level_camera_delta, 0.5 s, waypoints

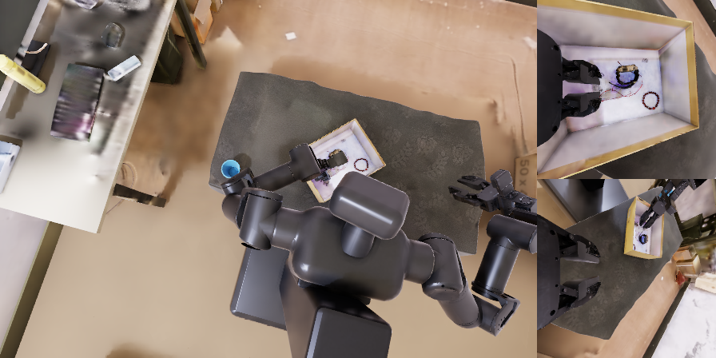R 701 1142 162, -33 83 45, 81 0 59, 34. L 250 1364 255, 34 93 15, 40 0 -91, 18. Camera 1403, 0 99 16, 100 0 0

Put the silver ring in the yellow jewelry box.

R500500500500500500501 L504506501499500501482
